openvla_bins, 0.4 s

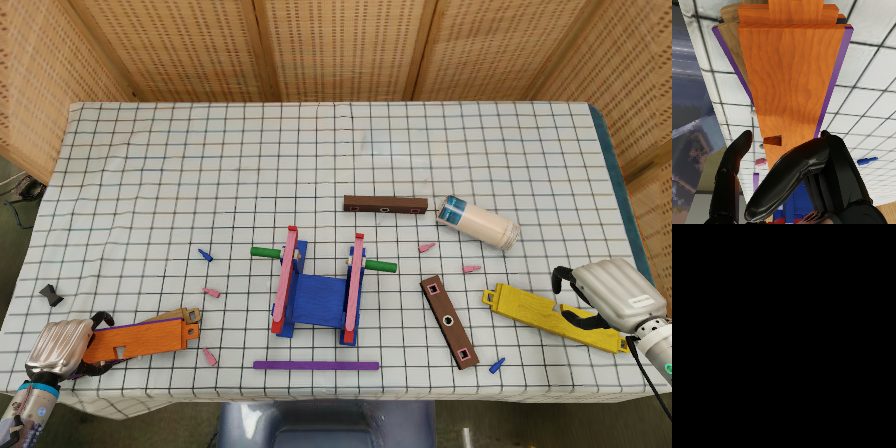R 370 128 644, -49 40 77, -19 -91 36, 27, tips -22 99 109, -40 124 135, -40 85 90, -52 87 72, -66 87 59. L -443 237 766, 49 26 83, -14 -92 37, 72, tips 21 85 124, 38 144 139, 33 85 81, 45 87 64, 61 89 53. Camera 850, -1 -38 -93

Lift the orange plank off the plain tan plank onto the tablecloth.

128 128 128 128 128 128 83 128 128 128 128 128 128 128 128 128 128 128 128 128 128 128 128 131 134 128 128 128 192 128 128 128 128 128 128 128 128 128 128 128 128 128 128 128
